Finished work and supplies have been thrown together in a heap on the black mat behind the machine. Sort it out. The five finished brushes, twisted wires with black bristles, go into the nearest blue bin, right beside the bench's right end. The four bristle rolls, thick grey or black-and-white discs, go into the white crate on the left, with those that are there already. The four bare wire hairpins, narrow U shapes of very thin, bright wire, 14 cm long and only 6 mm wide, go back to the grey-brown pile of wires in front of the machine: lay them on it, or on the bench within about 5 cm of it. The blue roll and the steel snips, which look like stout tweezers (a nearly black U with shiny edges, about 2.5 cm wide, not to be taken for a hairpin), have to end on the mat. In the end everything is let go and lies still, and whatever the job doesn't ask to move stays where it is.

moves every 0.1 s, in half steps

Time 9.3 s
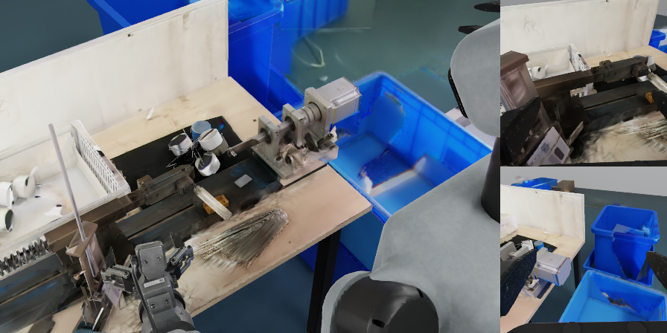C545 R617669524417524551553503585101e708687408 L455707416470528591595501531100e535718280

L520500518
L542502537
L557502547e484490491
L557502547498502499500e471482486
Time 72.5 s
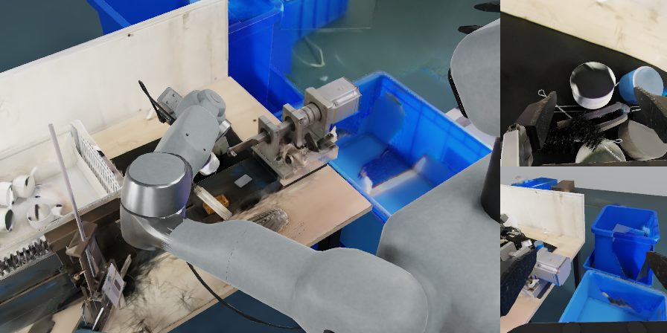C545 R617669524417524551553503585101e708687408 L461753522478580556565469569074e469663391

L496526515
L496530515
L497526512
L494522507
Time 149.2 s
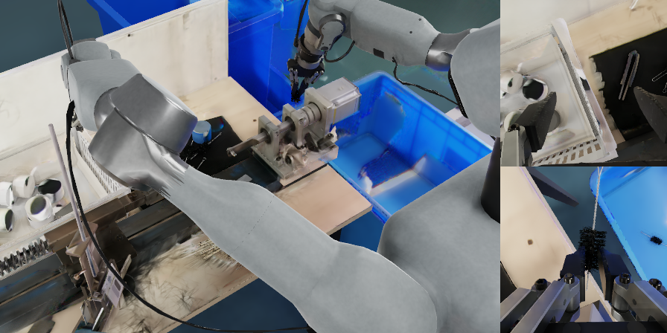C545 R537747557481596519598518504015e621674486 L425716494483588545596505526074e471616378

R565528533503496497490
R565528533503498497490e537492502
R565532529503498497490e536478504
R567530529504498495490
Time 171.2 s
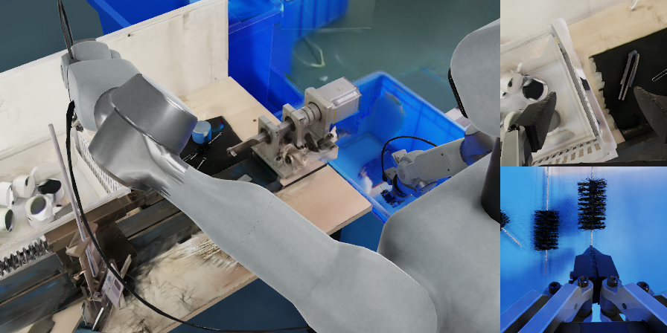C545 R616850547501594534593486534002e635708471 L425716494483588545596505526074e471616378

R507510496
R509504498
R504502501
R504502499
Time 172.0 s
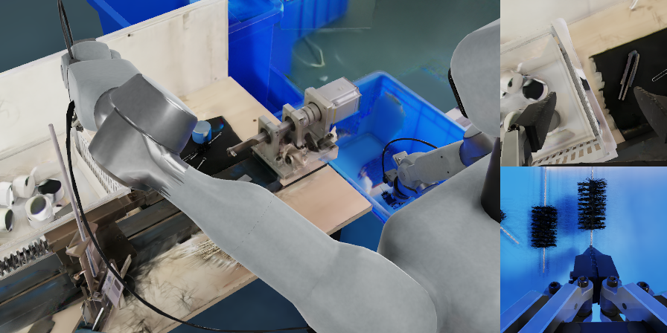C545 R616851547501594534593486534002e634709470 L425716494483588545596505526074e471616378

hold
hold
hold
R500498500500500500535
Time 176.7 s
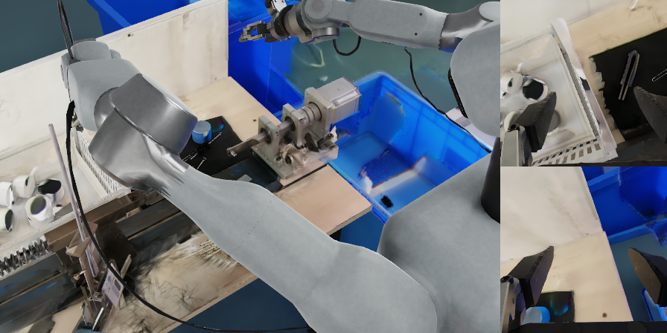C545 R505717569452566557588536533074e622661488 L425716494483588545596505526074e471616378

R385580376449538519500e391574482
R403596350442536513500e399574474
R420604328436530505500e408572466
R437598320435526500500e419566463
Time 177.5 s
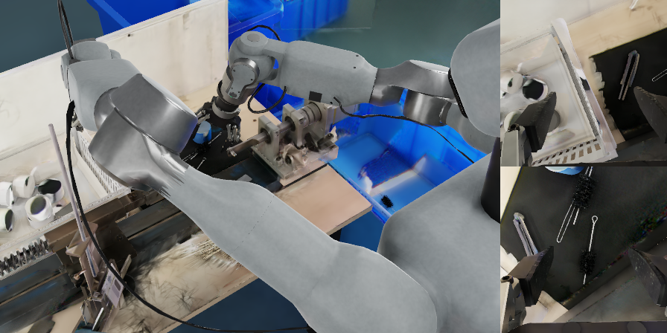C545 R479746508464593510588537470074e592684476 L425716494483588545596505526074e471616378

R496510472490502499500e491508493
R500504494
hold
hold
hold
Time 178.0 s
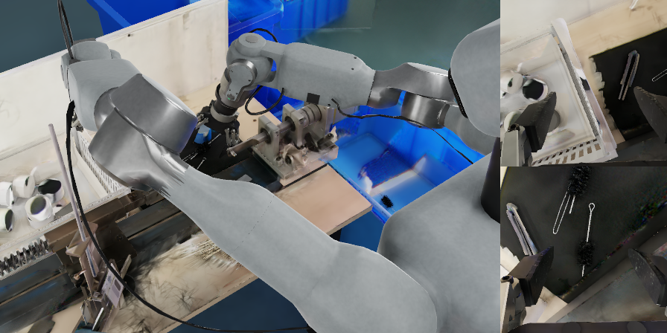C545 R479747506464593507588536468074e591685475 L425716494483588545596505526074e471616378

R496514501499504502460
R489526503498506501460
R485536500496508501460
R484534499495508503475
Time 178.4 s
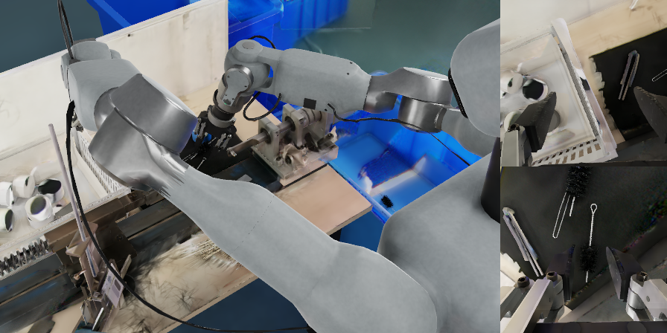C545 R476752506463593507585537463029e589686474 L425716494483588545596505526074e471616378

R487536501498504501487
R489536503500502500495e479520479
R488532499e479518479
R489526495
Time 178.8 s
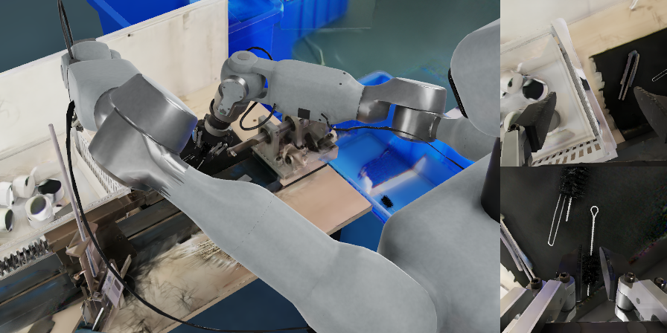C545 R474758507462592507585537462020e586689471 L425716494483588545596505526074e471616378

R494518500
R494516500
R494516498
R496514499
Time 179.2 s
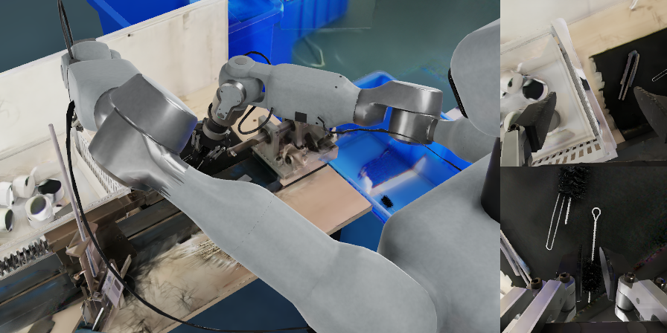C545 R473761507462592507584537461020e584690470 L425716494483588545596505526074e471616378

R498514499501498498480
R499516498501498498480
R499510498500500500489
R501506498
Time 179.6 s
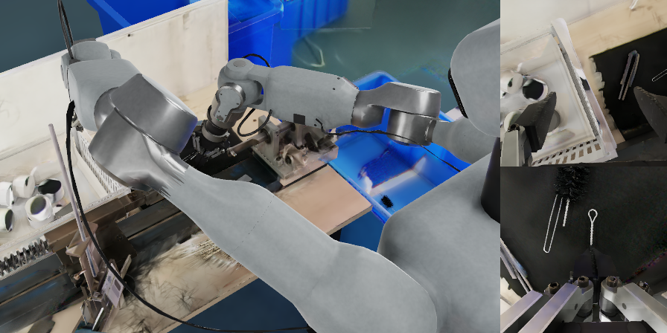C545 R472763507462592507585537462001e583690469 L425716494483588545596505526074e471616378

R501504498
R501504498
R501504498
R501504498
R501504498
R501504498
R501486498
R501470498
R501446502
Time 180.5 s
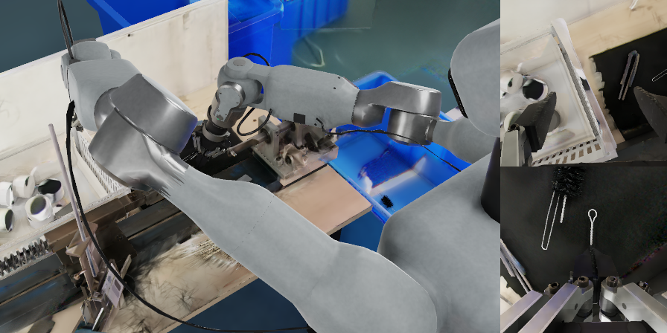C545 R473761506464593507585536462001e584689470 L425716494483588545596505526074e471616378

R498428506
R508418515
R519414520
R527410529
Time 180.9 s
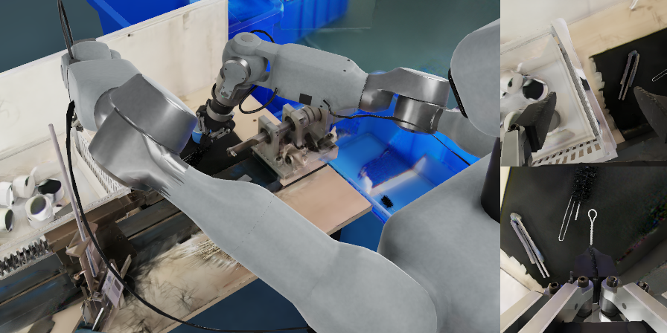C545 R477747509464593507585536461001e587685473 L425716494483588545596505526074e471616378

R528408527
R514440516
R500472506
R497492497
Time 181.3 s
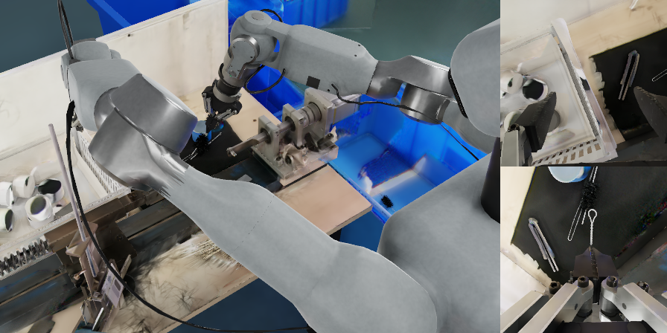C545 R480738512463593507585537462001e590682476 L425716494483588545596505526074e471616378

R499494498
R499494498
R499494498
R500496500
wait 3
R521498521
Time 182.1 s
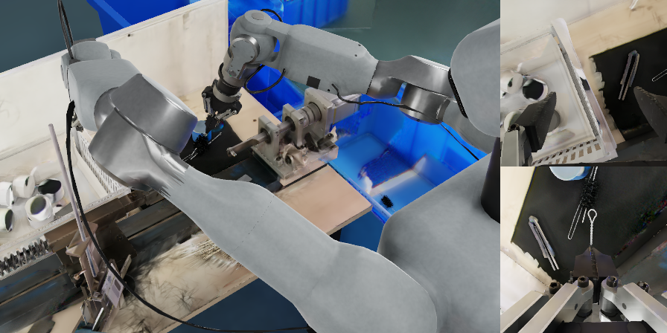C545 R480737512463593507585537462001e591682477 L425716494483588545596505526074e471616378

R545496538
R556502551
R551506548
R546512544
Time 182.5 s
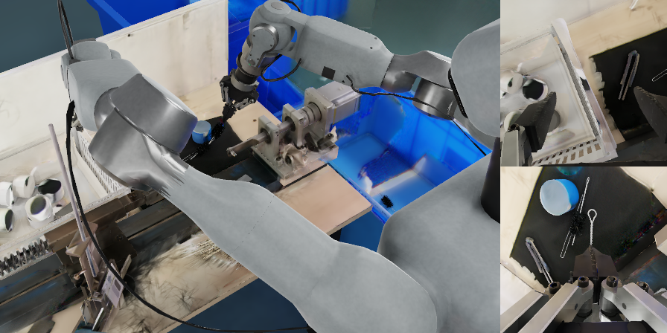C545 R491737522463593507585537462001e598682480 L425716494483588545596505526074e471616378

R546512550
R545516552
R547518553
R547520553e515512500
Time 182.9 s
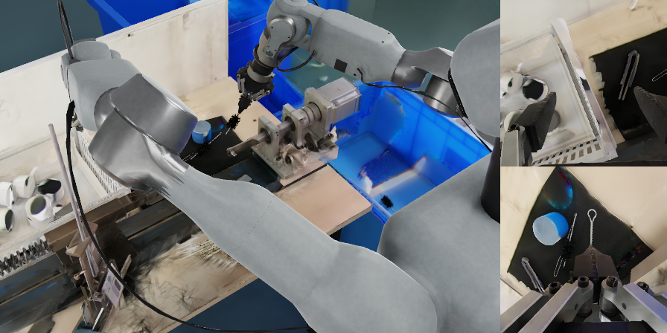C545 R500739532463592507585537463001e603682481 L425716494483588545596505526074e471616378

R547520553e511514499
R548524551
R549524553
R552524552
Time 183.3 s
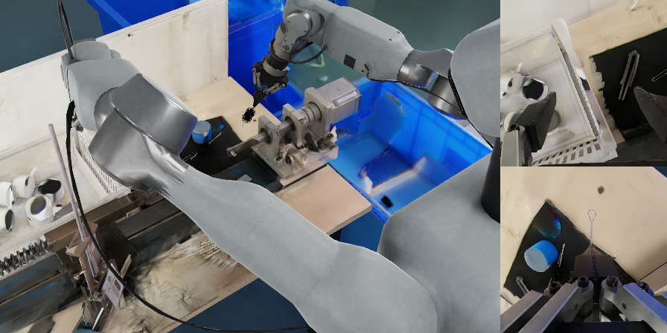C545 R509743542463593507585537462001e606683482 L425716494483588545596505526074e471616378

R552522550
R552520550
R553520548
R556520545
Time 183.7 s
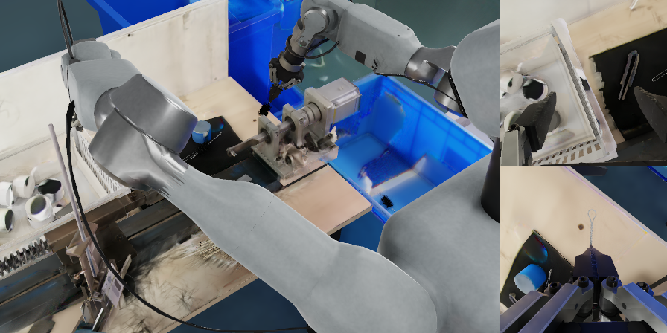C545 R520747552463593507585537462001e610682483 L425716494483588545596505526074e471616378

R556520543
R559522540e515508500
R561524536e516510501
R563528526
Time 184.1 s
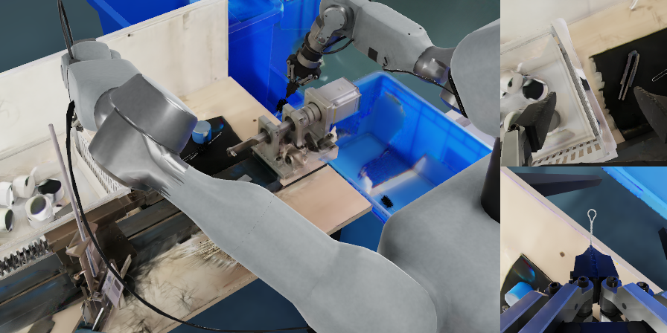C545 R531751559462592507585537462001e614683483 L425716494483588545596505526074e471616378

R568530523
R568528517
R564528510
R562528503
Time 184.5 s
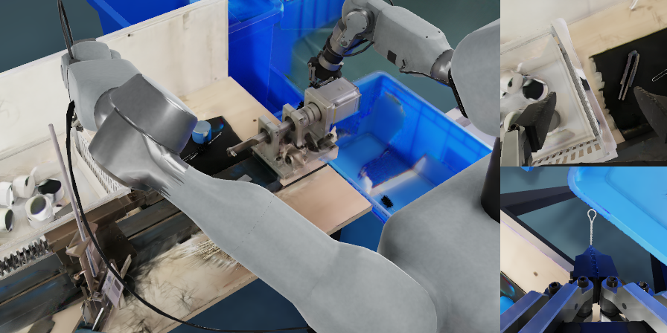C545 R546756563463593507585537461001e623685483 L425716494483588545596505526074e471616378

R563528497
R563530489501494498499
R563532484501492496499
R556532478501490498499
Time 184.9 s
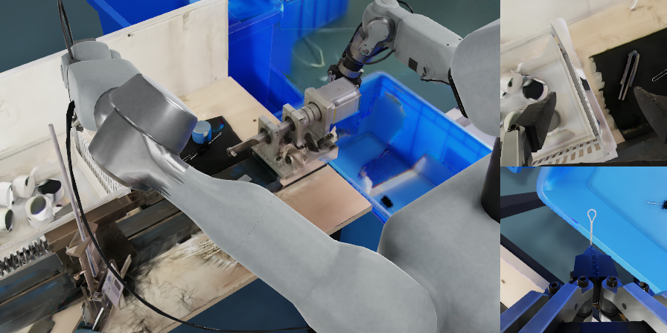C545 R559761561464593506587536465001e634689481 L425716494483588545596505526074e471616378

R557532477501490498499
R556534472501492496499
R553536467499492496499
R550538464499490498499
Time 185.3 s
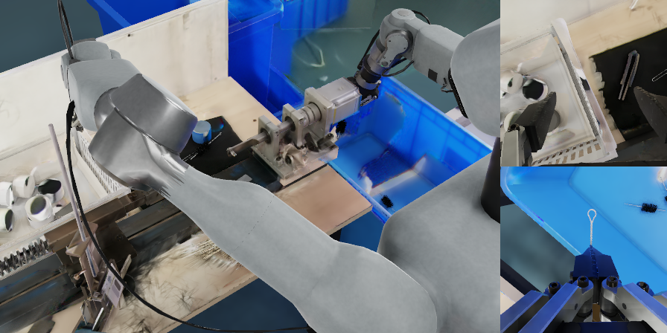C545 R571768556466594505589533470001e645691478 L425716494483588545596505526074e471616378

R549540466501490498499
R550544464501492496499
R546546461501492496499
R543548458499490496499
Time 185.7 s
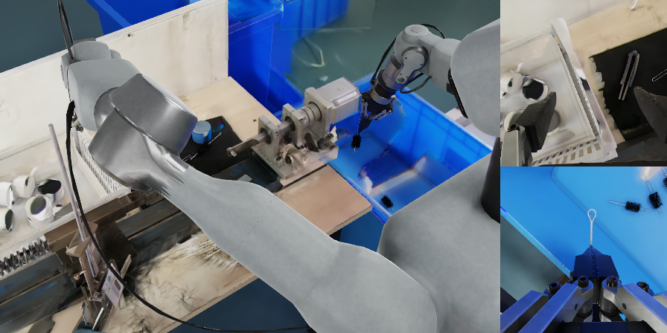C545 R580776550468595504591532475001e656693474 L425716494483588545596505526074e471616378

R545548459499490496499
R541550460501490496499
R542554460499490496499
R537556456499490496499
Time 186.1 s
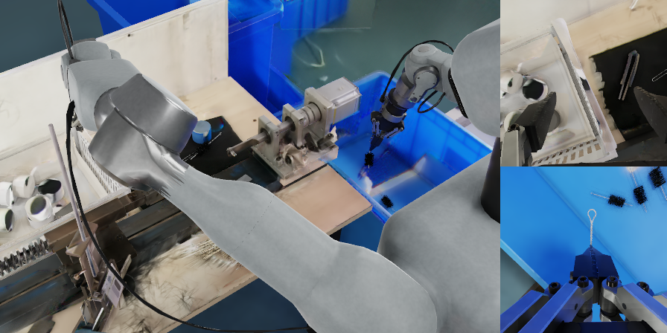C545 R589786542470595502593530481001e663693471 L425716494483588545596505526074e471616378

R540554461500492494499e529496487
R534556462499492496499
R534560462499492496499
R534562462499490496499
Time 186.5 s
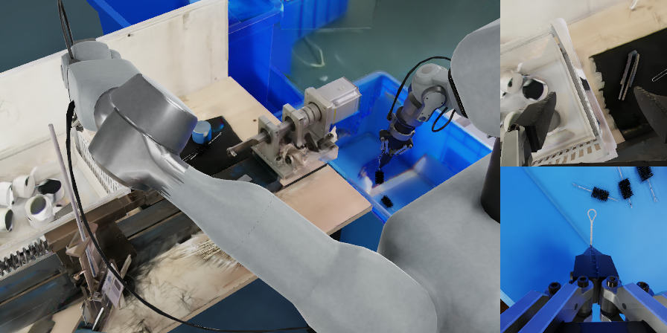C545 R595796536472596501595528486001e667693469 L425716494483588545596505526074e471616378

R531562463499490496499
R531564465499492496499
R530566467499492496499
R528570468499492496499e495502503
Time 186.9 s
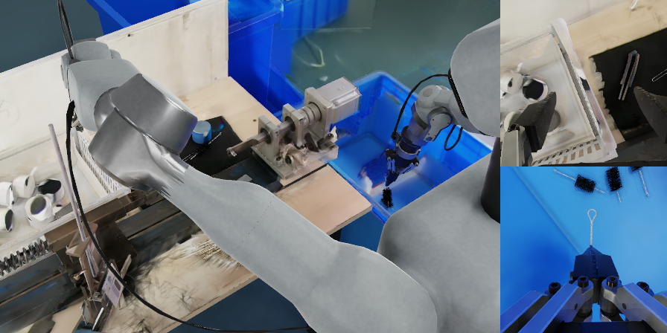C545 R601809530474597500596526492001e668694468 L425716494483588545596505526074e471616378

R521570469499492496499e490502506
R524568475500492494499
R519568478501492496499
R519572478501492496499
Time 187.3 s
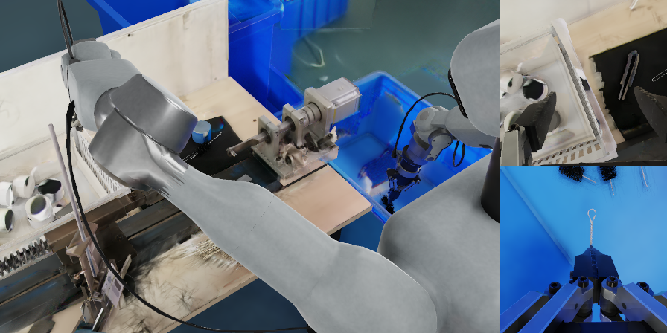C545 R604822525477597499597523499001e665696468 L425716494483588545596505526074e471616378

R521574477499492496499e469516508
R516574482499492496499e459516511
R520572489500492494499
R512566493499496496499
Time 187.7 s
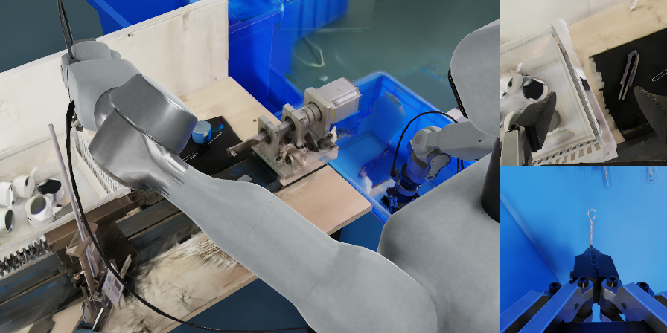C545 R606836522479598498598521504001e658701469 L425716494483588545596505526074e471616378

R512556493
R515548492499498498499
R512528495e475502507
R509524496e477500508
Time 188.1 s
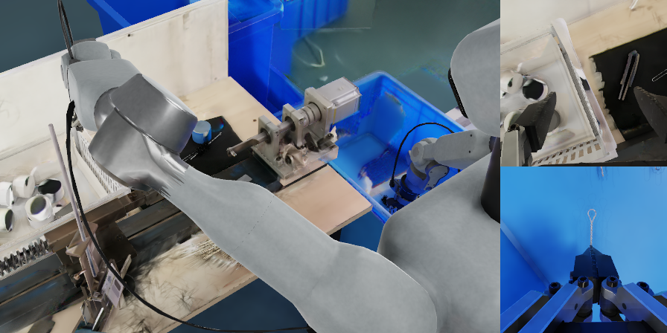C545 R607844521480598497598521505001e651705469 L425716494483588545596505526074e471616378

R506522502
R502524499
R502520499
R507520498
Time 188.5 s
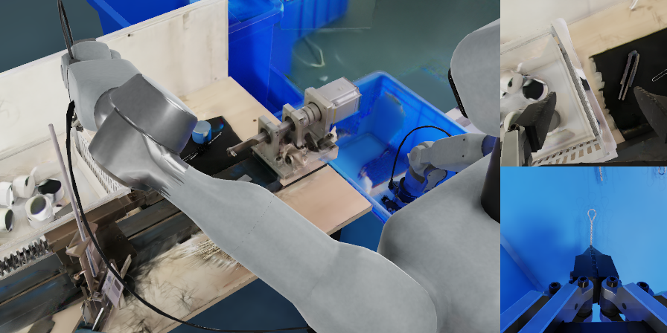C545 R607848522480598497598520505001e647707469 L425716494483588545596505526074e471616378

R505518495
R506518493e480502505
R504518493e478502504
R506510502
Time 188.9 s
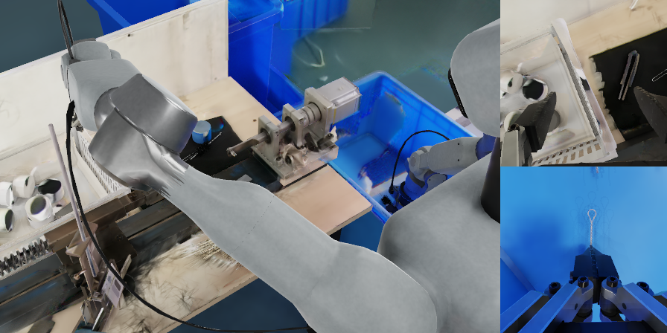C545 R608851520480598497598520505001e643708469 L425716494483588545596505526074e471616378

R501504502
hold
hold
hold
hold
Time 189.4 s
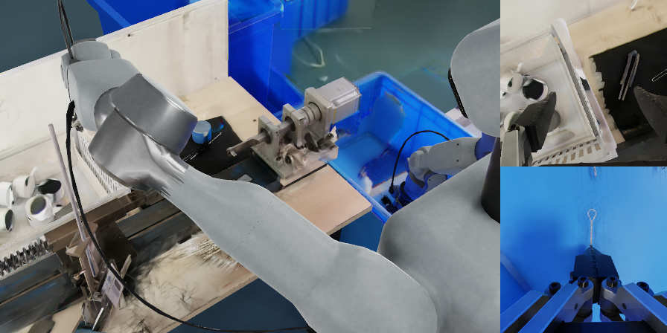C545 R608851521480598497598520505001e643708469 L425716494483588545596505526074e471616378

hold
hold
hold
R500498500500500500535
R500498500500500500535
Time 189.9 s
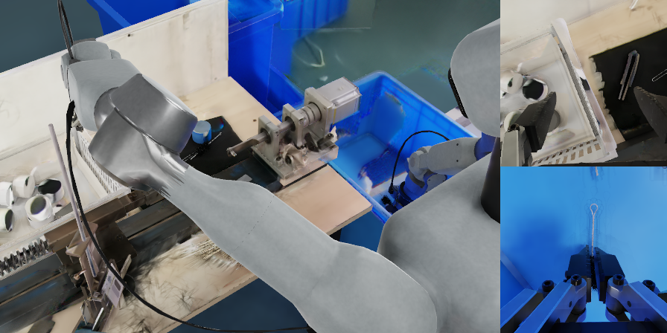C545 R608851521480598497598520505017e643708469 L425716494483588545596505526074e471616378

R500490500500500500527
R501484502500500500509
R496442505
R493404504
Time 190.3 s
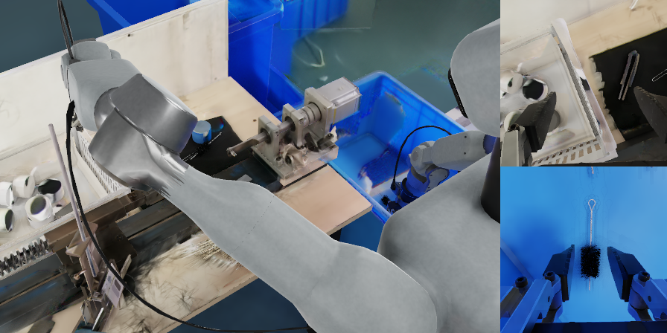C545 R610844521482598497598518505035e649702471 L425716494483588545596505526074e471616378

R476386518505496504500e568406530
R459390522509490505500e544414527
R459396528513484504507
R464398538515482504507
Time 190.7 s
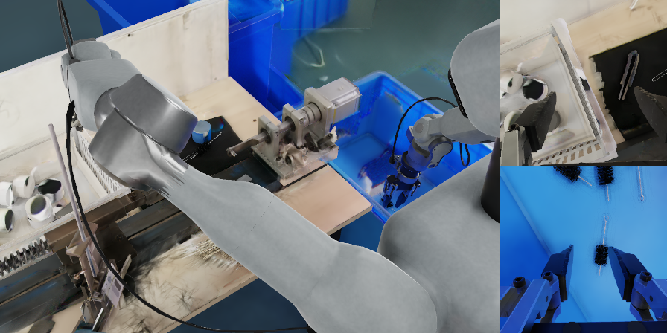C545 R605822527480598503597520513039e660686475 L425716494483588545596505526074e471616378

R461400541515482504508
R458400544515484504505
R460400545516486502507
R460400547518486503505e512446508
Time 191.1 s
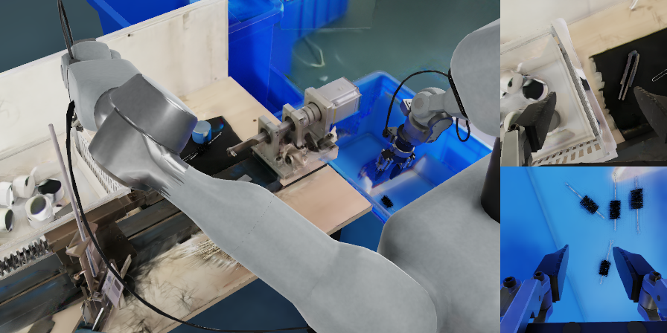C545 R598803537478597512595519526047e665677476 L425716494483588545596505526074e471616378

R460400547517484505507e510446509
R464400546516484502505
R466400547516484502507
R462400547518484503505
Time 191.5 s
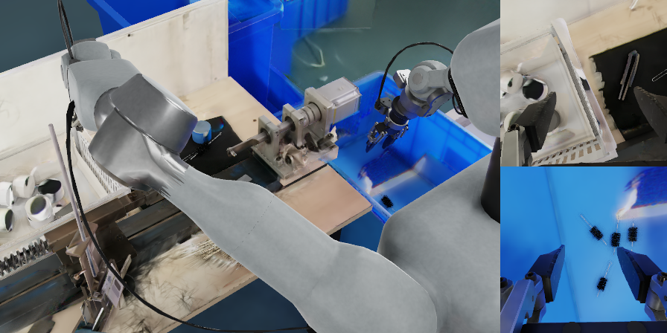C545 R591783546474594521591516539054e667668477 L425716494483588545596505526074e471616378

R464400548517486505507
R462400547515484504505e501456504
R464398548515484504506e496452507
R467398549518486503500
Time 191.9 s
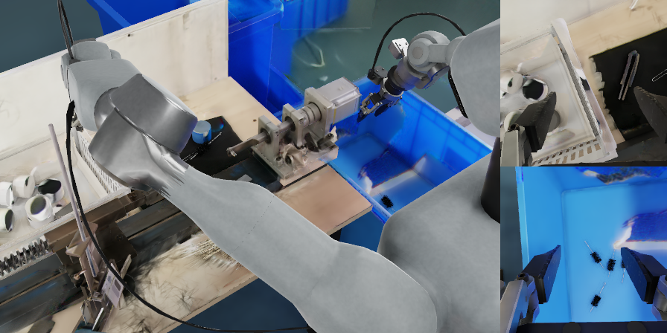C545 R584763556469591528585513551061e667660478 L425716494483588545596505526074e471616378

R466400547518486503507
R464402546516484502505
R466400548516484502507e483448508
R467400551518486503505
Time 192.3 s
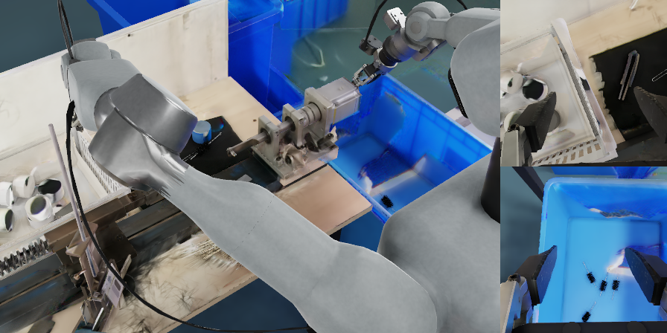C545 R577744565464587535578508561069e665652479 L425716494483588545596505526074e471616378

R471398552518486503507
R469400550516486502505e477448506
R482440532510494501500
R498478516
